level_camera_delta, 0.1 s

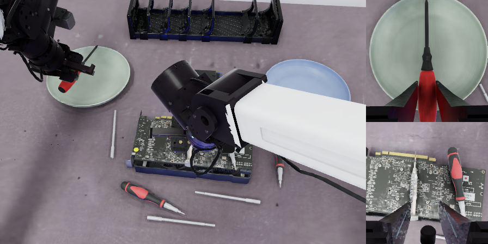R 33 522 346, -1 89 46, 100 2 -2, 34. L -245 543 525, 12 92 37, 94 2 -35, 22. Camera 621, 0 81 59, 100 0 0

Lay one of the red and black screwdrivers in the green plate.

R492502504497501498499 L498501507501503498478
